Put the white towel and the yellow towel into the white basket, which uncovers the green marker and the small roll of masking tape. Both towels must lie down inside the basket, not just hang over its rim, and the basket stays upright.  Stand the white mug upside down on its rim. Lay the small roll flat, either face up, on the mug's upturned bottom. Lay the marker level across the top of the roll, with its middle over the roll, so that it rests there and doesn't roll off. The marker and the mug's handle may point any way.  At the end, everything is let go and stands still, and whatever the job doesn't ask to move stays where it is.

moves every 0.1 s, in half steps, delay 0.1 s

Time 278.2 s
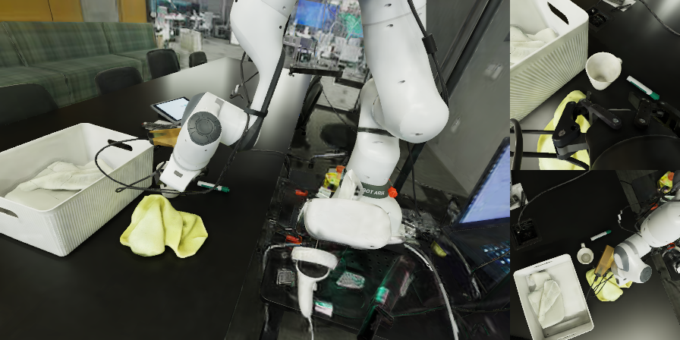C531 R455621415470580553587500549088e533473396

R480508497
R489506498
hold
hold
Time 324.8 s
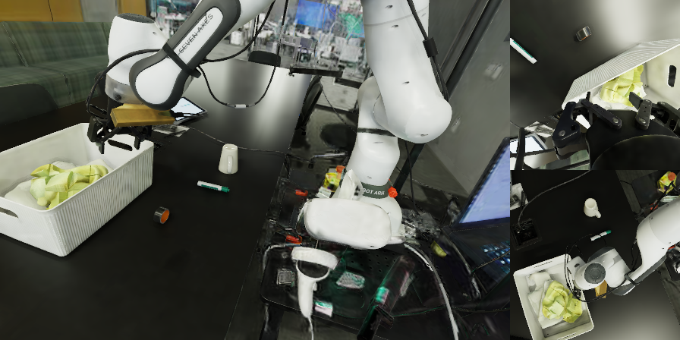C531 R420596404474596508433488427088e535472393

R583534465510464503500
R569528470508470504500
R571530469508472504500
R569534470508470504500
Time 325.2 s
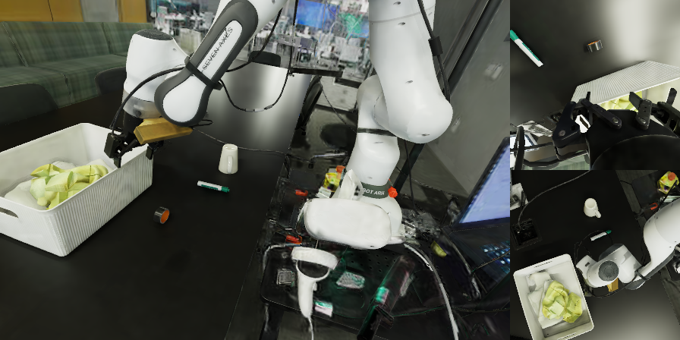C531 R430602399474596508442491419088e538469392

R577540469510468503500
R561532476508472504500
R561536476508474504500
R562538473508472504500
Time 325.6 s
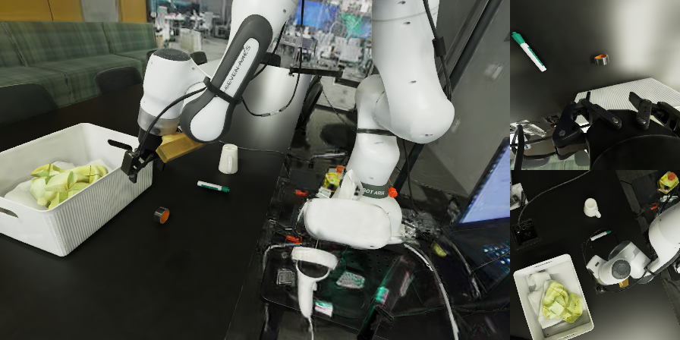C531 R440608396474596510452496412088e539468390

R563542472507472503500
R555538473505476504500
R536542481504482505500
R519542489502486506500
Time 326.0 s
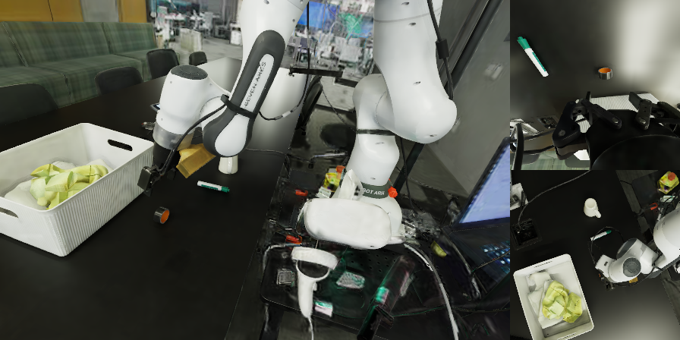C531 R449614392473596510462500408088e539469387

R507544493501488504500
R501542494501490504500
R496536495501492504500
R494530495499492506500
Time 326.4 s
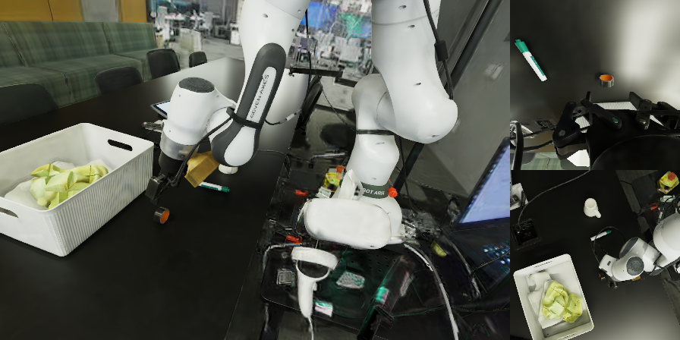C531 R452620392473596510465500406088e537471385

R493526493499492506500
R493524493499492506500
R493524493501492504500
R491522494501492504500
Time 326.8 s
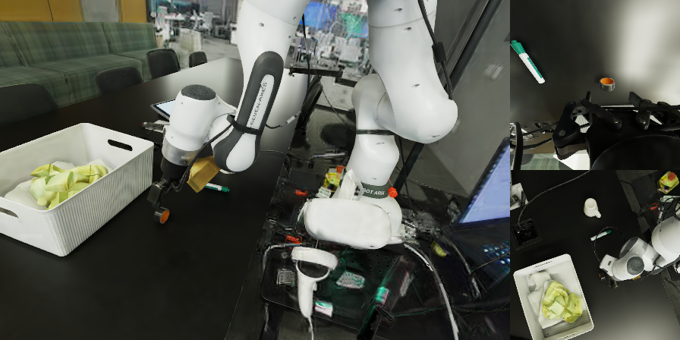C531 R453623392473596510466500406088e535473384

R490518493501494504500
R486512495500494507500
R485508496500494507500
R485506496499496506500
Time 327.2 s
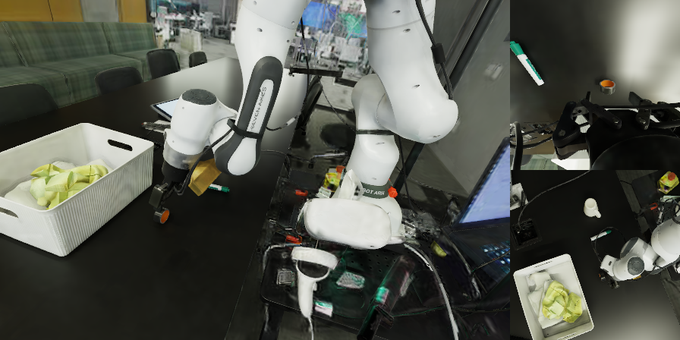C531 R453624391473596511467501406088e534474383

R486506495499496506500
R486504495499496506500
R488504497499496506500
R492504499
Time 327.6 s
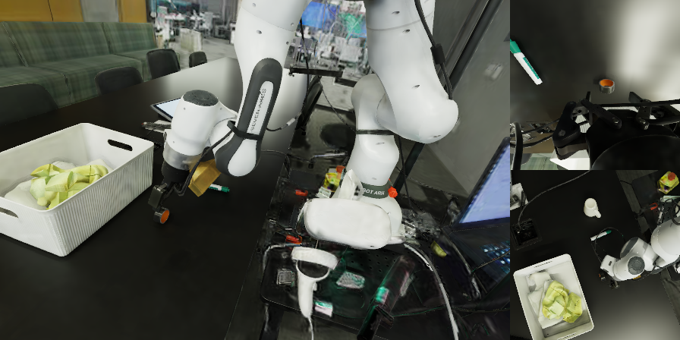C531 R452625391471595510467500406088e533474383

R493504500
R496502501
hold
hold
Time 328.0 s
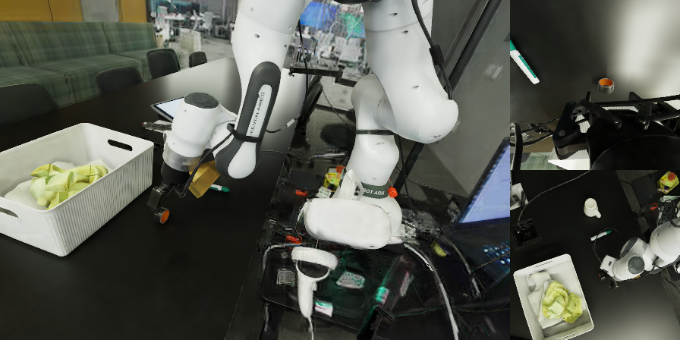C531 R451625391470595509468499405088e532475383

hold
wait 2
R498522501
R497540502
R495554504
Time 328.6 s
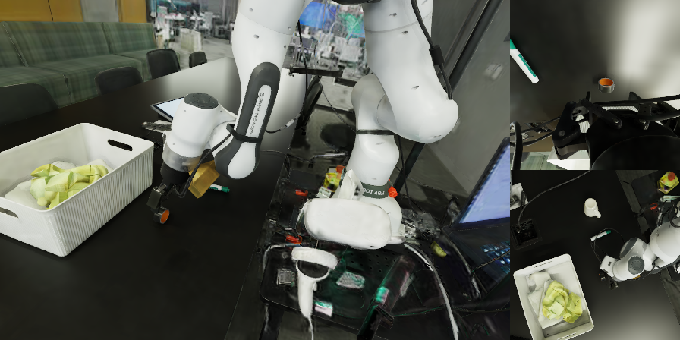C531 R451626391470595510469500405088e531477382

R494548502
R492546503
R490540503
R490534503
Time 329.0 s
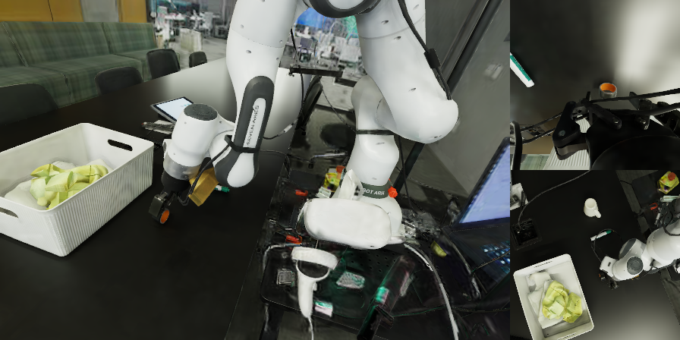C531 R451633391470595510470501405088e528481381

R491530501
R491528501
R494526502
R494526502497506500500
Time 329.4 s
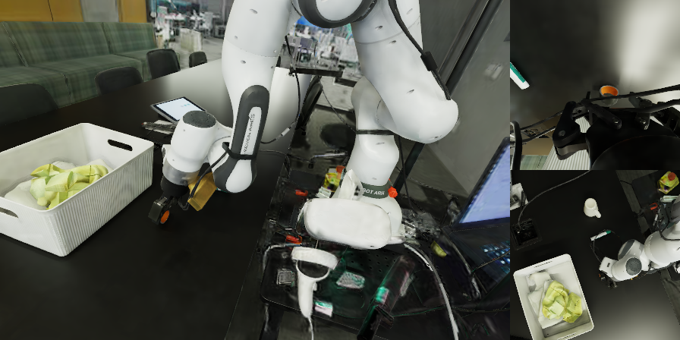C531 R450637391470595510471501404088e525484380

R494526502497506500500
R493520500497506500500
R494514499496506501500
R494508499496508501500
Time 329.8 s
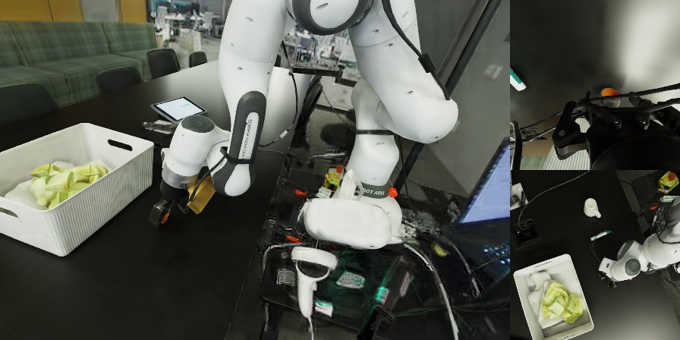C531 R450639392471595511472502404088e524486379

R497506500496508501500
R499504498496508501500
R499504498496508501500
R499504498496506501500
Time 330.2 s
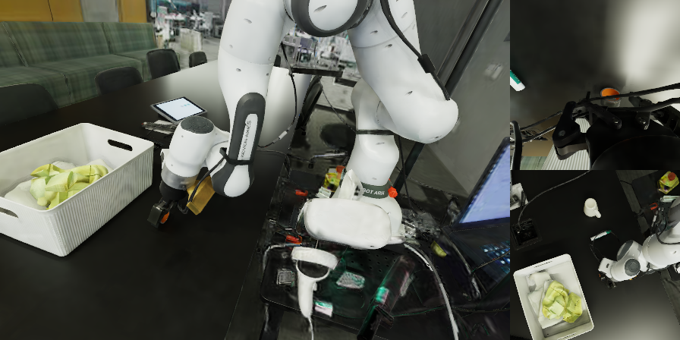C531 R450639392471595511471502404088e523487379

R499504498496504501500
hold
hold
hold
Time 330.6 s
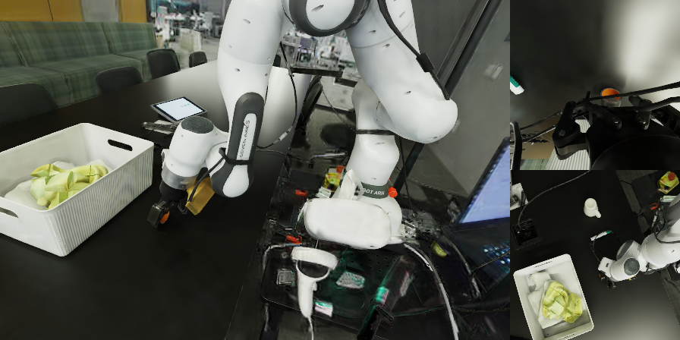C531 R450640392470595510469500405088e523487380

hold
hold
hold
hold
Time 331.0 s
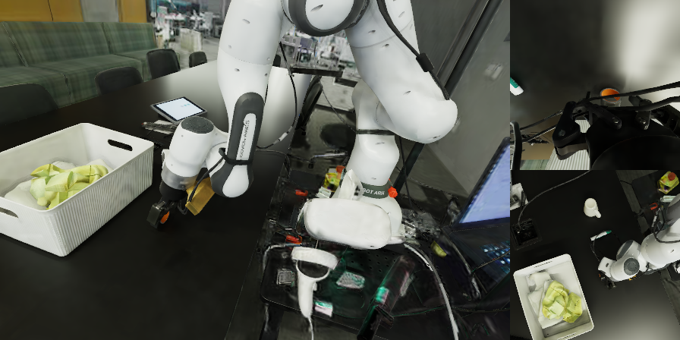C531 R450640392470595509469500405088e523487381

hold
R500498500502500499460
R500498500502500499460
R500498500502500499460
R503500500502500499460
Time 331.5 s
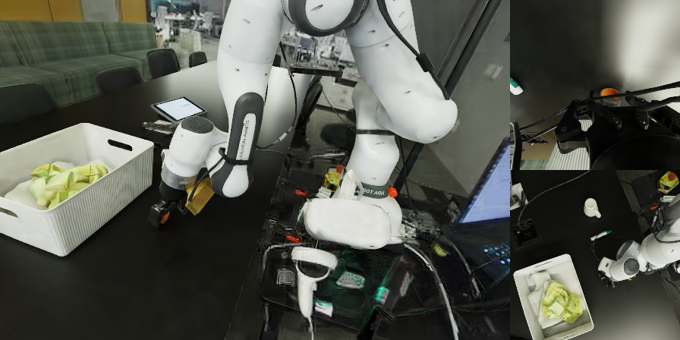C531 R449640392470595509469500405066e523487381

R503500500502500499460
R503500500502500499460
R503500500502500499460
R503500500502500499460
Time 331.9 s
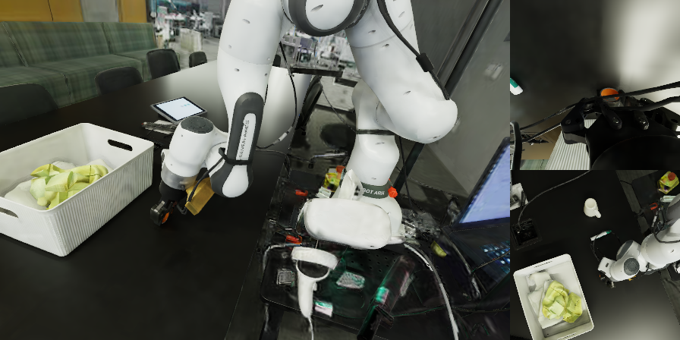C531 R449640391470595509469499405048e523487381

R504500502502500499460
R502500503
R502500503
R502500503
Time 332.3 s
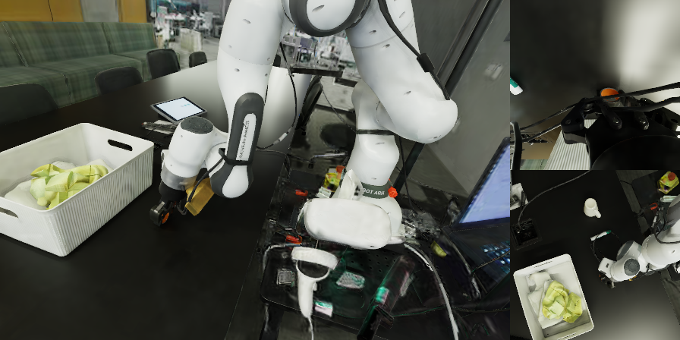C531 R449640391470595510469500405048e523487380

hold
R511466519499498491490
R520432535499498481490
R531420557496496471490
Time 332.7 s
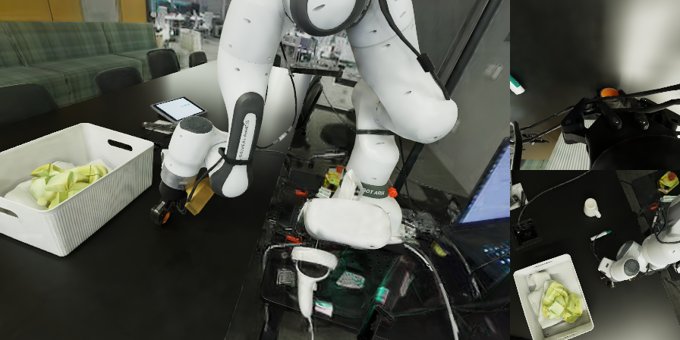C531 R451639393474596511468502405048e525484384

R534412571494492465490
R533418573494490467490
R533428577494488467490
R535438573495488466490
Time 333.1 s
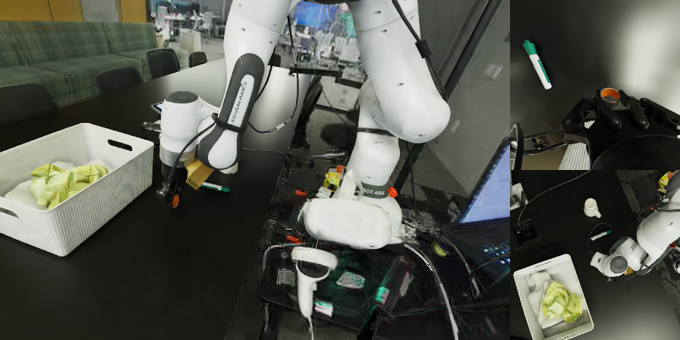C531 R456630404493599509470507405048e530476397

R532450558495490469490
R530452559494490467490
R530452562493492463490
R524456561494492467490
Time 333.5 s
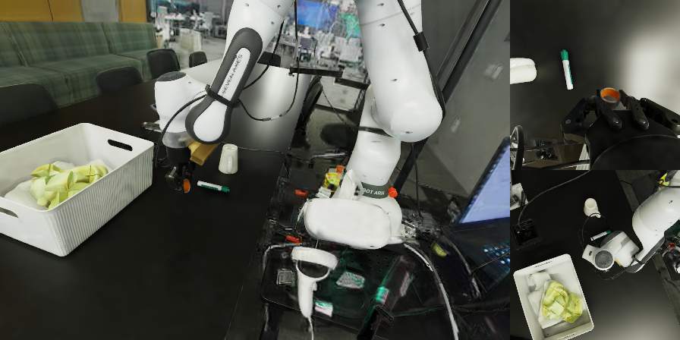C531 R464624414512599508475511404048e534473404

R522454568491492467490
R525456573491492464490
R521460566492494469490
R519464570491494467490
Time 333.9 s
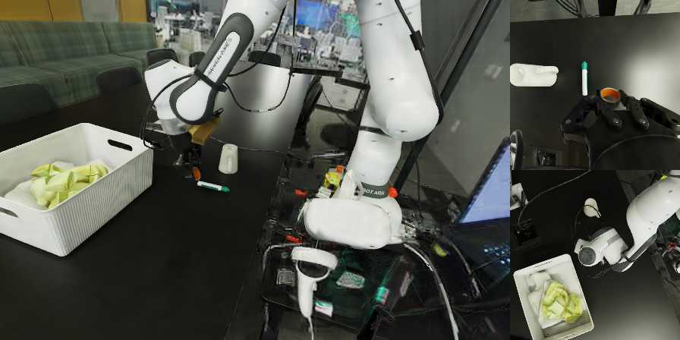C531 R470617424531595506481513403048e535473408

R519470575490494465490
R516480570491496470490
R517482579491496467490
R519482585491496464490
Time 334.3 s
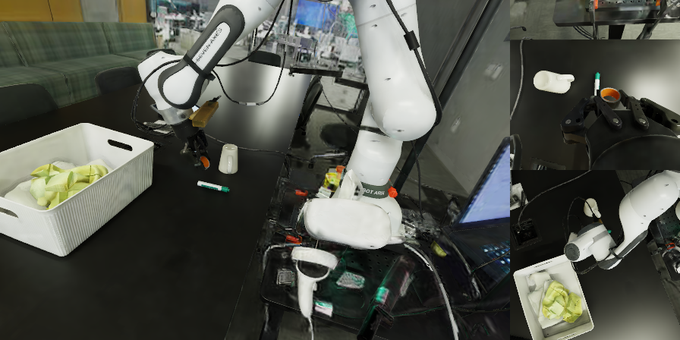C531 R475612433548588504485512402048e533476411

R515484578491496467490
R515486585493496466490
R518486593491496464490
R514488588494496467490
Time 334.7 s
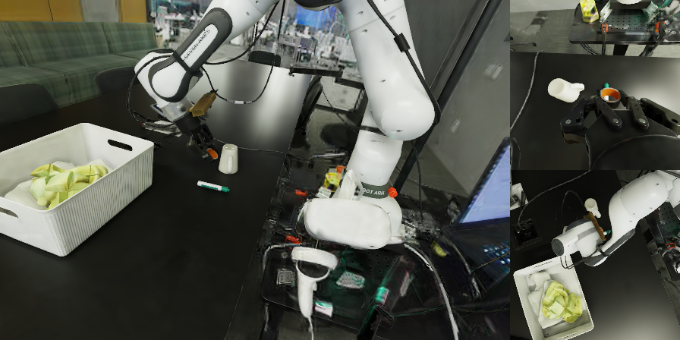C531 R481608442564577500488509401048e528482415

R516490597494494465490
R520488604495494462490
R517490596495494466490
R518492603494496465490
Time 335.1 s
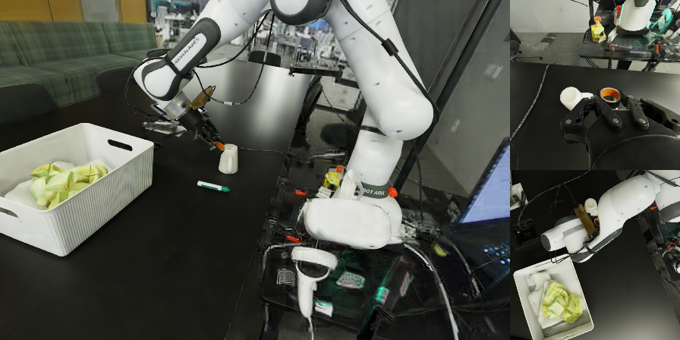C531 R486605452577564497491506401048e523491419

R521492608495496462490
R517494599495496466490
R518500603495496466490
R520502604494496465490
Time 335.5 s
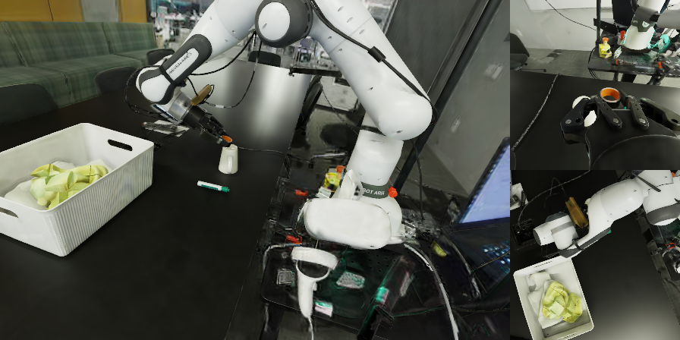C531 R491602462587548495493502400048e518503423

R517502596495496469490
R511522583497496475490
R505536568500496483490
R502542558501496487490
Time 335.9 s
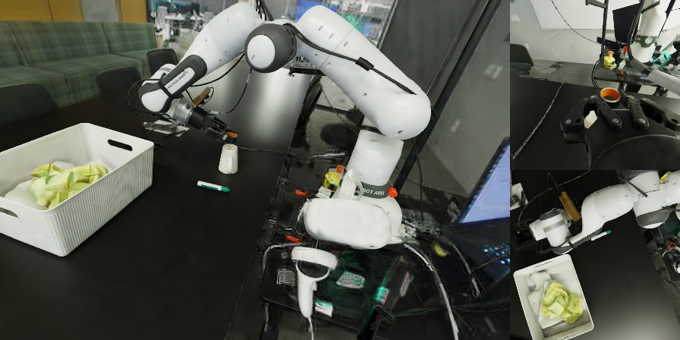C531 R495603471594535494494499400048e515517426

R500538552503498490490
R498534546504498495490
R498528541
R497524537
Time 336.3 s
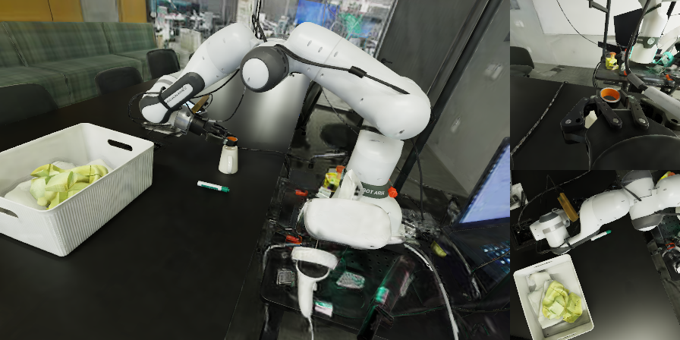C531 R495608473595530494494498400048e514526428

R499520536
R500520534
R500520534
R502516533
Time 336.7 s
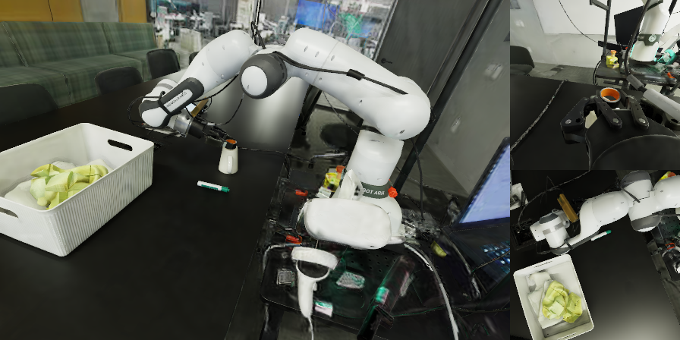C531 R495611473595530494495498400048e514530428

R502512533
R503506532
R503504532
R503502532
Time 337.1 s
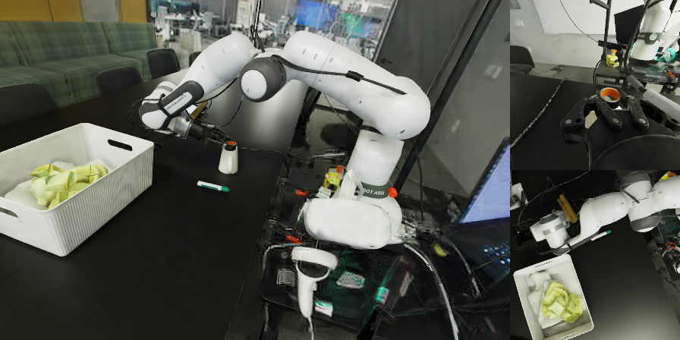C531 R495612473595530494495498400048e514532428

R503502532
R503502528
R501504519
R500504507
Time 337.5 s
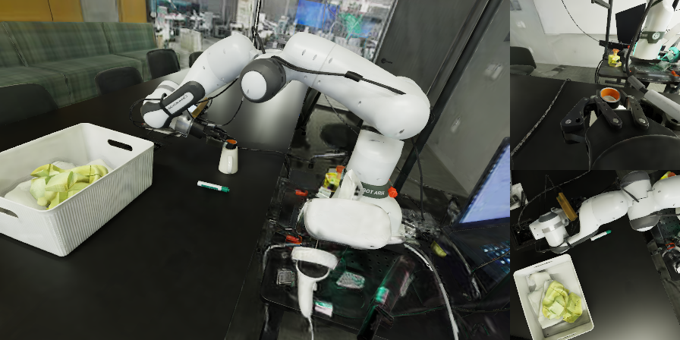C531 R495612477595531495495500400048e514533429

hold
R496500495
R496498495
R498498497
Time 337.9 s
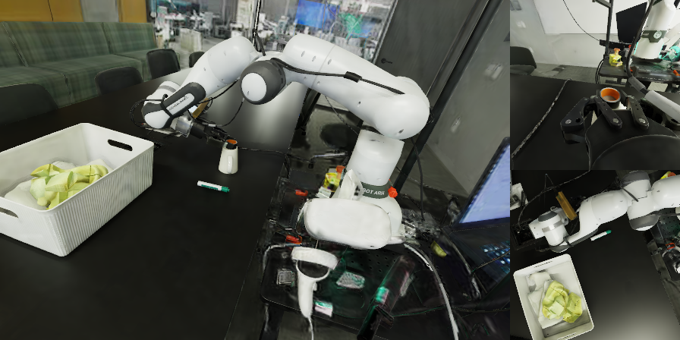C531 R495613477595531495495500400048e515534430

hold
hold
hold
R502500499502500499520
R502500499502500499520
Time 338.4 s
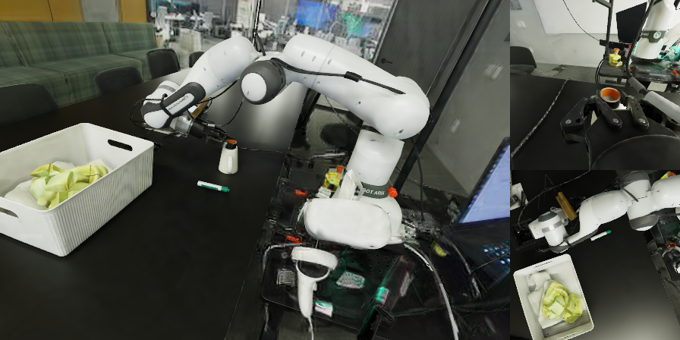C531 R495612477595531495495500400048e515534430

R502500499502500499520
R502500499500500500513
hold
hold
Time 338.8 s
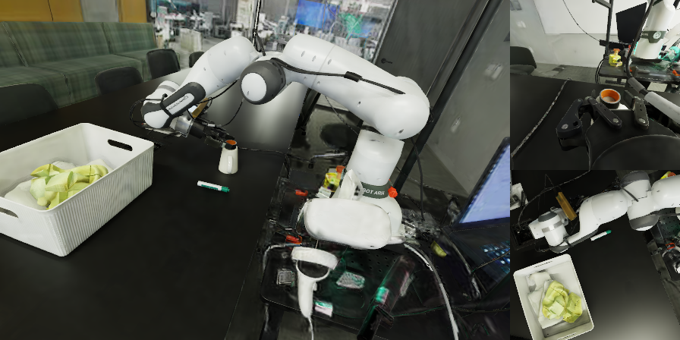C531 R495612477595531495495500400067e515533429

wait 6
R479462498501500502500
R455424496502500506500
R447426484504500519500
R453442482504500522500
R463464465503502535500
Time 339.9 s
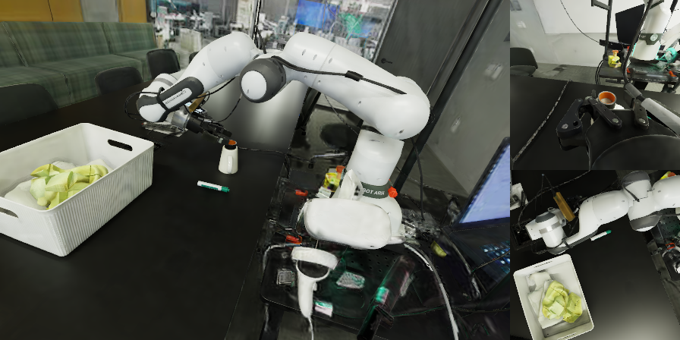C531 R489605476594535497496501400067e515528428

R480494448504504544500
R494512433505508551500
R505514422504510556500
R517514414504510556500
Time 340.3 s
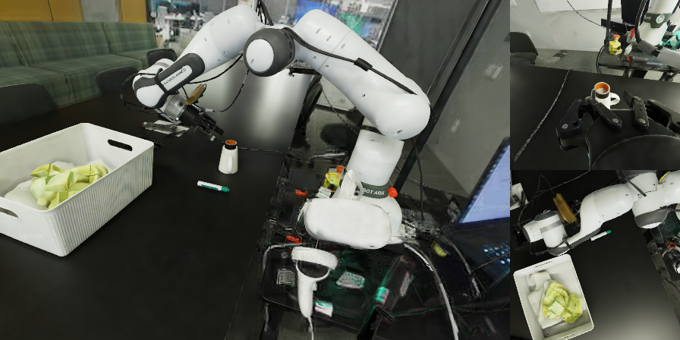C531 R481607473582557500497505400067e517511426

R532518408500512554500
R547526402499512553500
R551534404499512553500
R542530411501512556500
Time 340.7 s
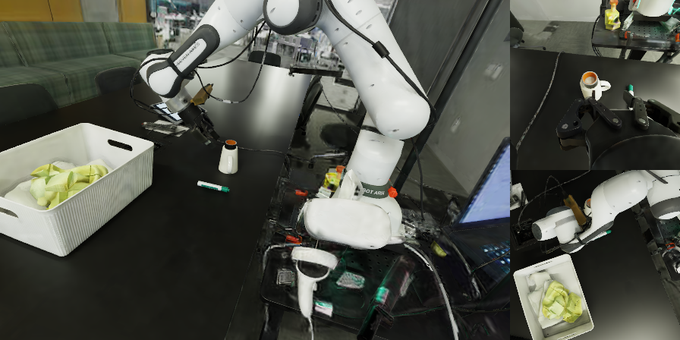C531 R481612463564577501493506400067e526489423

R526520417500514559500
R517512421502514560500
R511508426502514560500
R509506430502514560500
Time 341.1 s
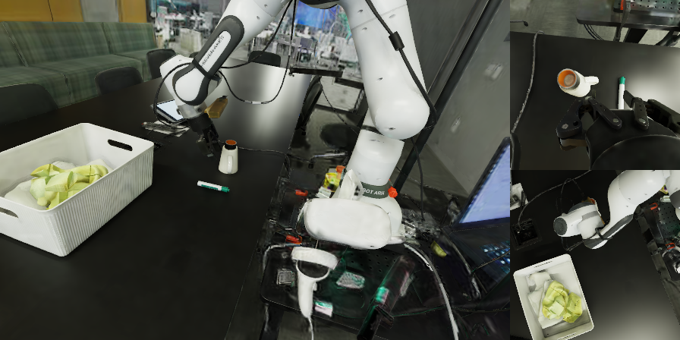C531 R481618452540592500489505401067e536476419

R505508432500514562500
R504506438500512559500
R507498455500512544500
R507502473499510530500
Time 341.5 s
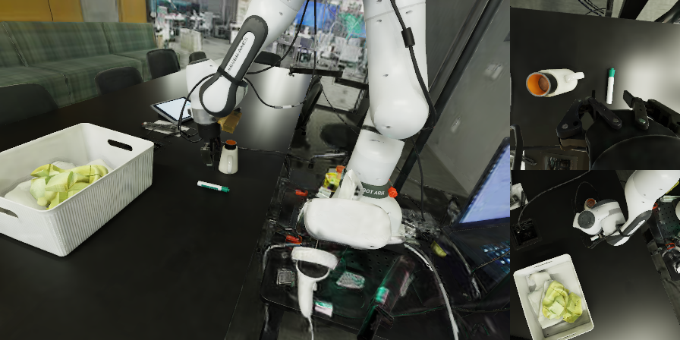C531 R481622442514599500485502401067e543469417

R501506487500508520500
R495512496499508516500
R493516500499508513500
R491516501498508511500
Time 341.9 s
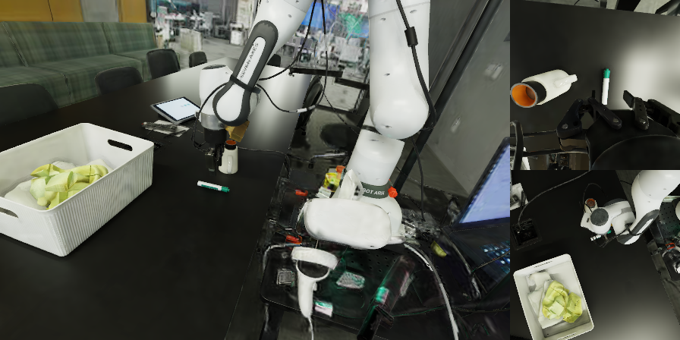C531 R483624439507600501484502401067e544467416

R490518503498508511500
R488520504498506511500
R488520504500506510500
R488520504499506508500
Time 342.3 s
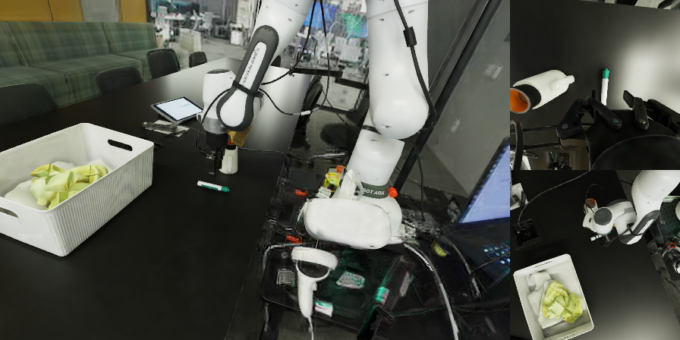C531 R483627438503600501483501401067e543468416

R489514505499506508500
R489508508499506506500
R487502509499506506500
R488500511499506506500
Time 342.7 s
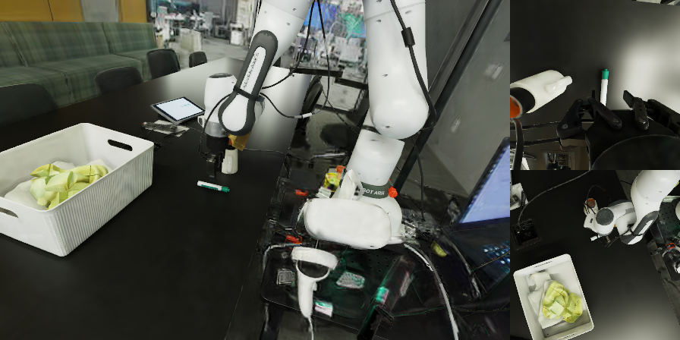C531 R483629438502600500483501401067e542469417

R488498511499506506500
R488498511498506504500
R491500509500506503500
R492500506
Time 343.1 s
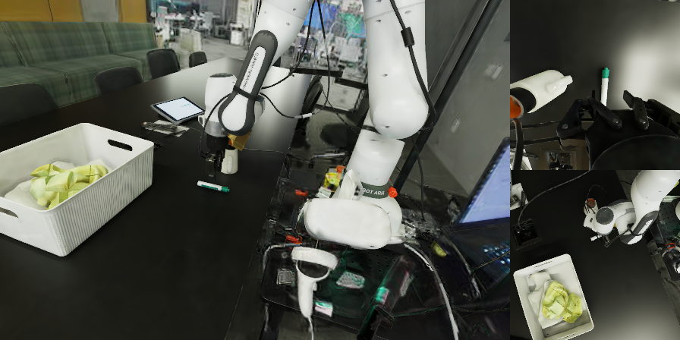C531 R482628439501600500481500402067e542469417

R492500503
R494502502
R496502501
R496502501
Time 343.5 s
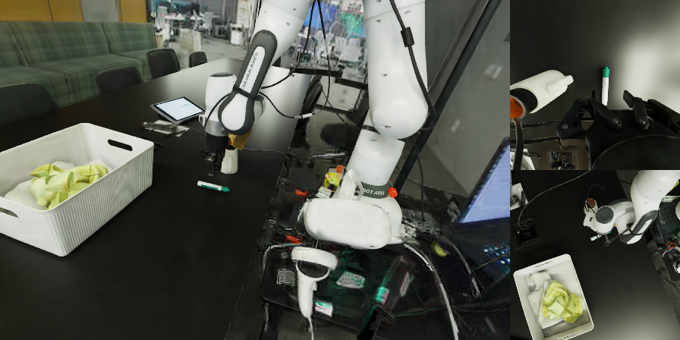C531 R482628439500600500480500402067e542470418

R496502501
hold
hold
hold
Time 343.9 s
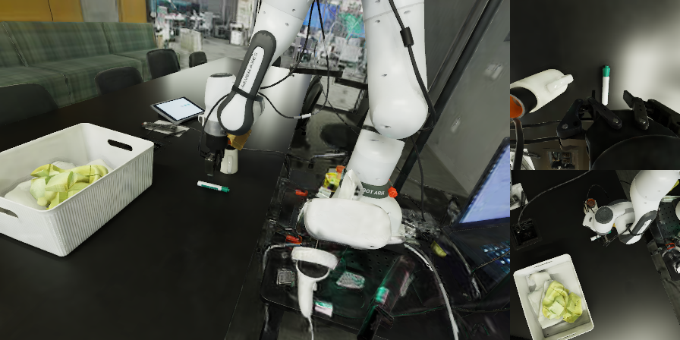C531 R481628439500600500480500402067e541470418

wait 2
R502518499
R500534500
R500546500
R498540501
R498538504
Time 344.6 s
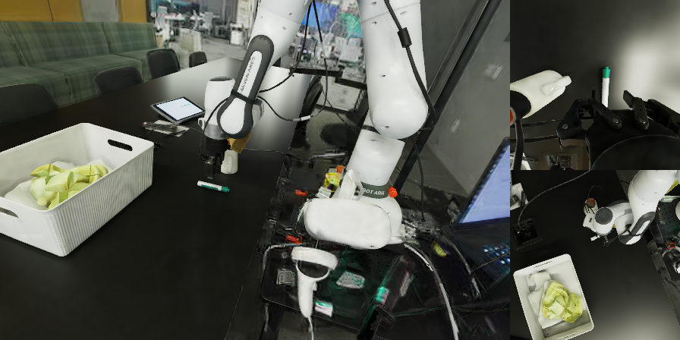C531 R482633439501600499480500402067e539472419

R497532507
R497528510
R497524510
R497522510
